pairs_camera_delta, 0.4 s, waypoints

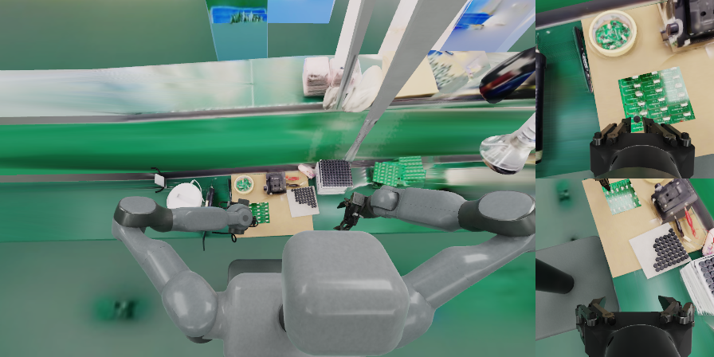R 276 159 1251, -33 30 90, 25 -89 39, 89. L -90 182 1380, 3 12 99, 99 13 -5, 22. Camera 1358, 0 -40 -92

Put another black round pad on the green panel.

R: position x=+0 y=+0 z=+0 rotation rx=+0.0 ry=+0.0 rz=+0.1 grip=+1 | L: position x=+2 y=-5 z=-13 rotation rx=+0.1 ry=+0.1 rz=+0.1 grip=+1
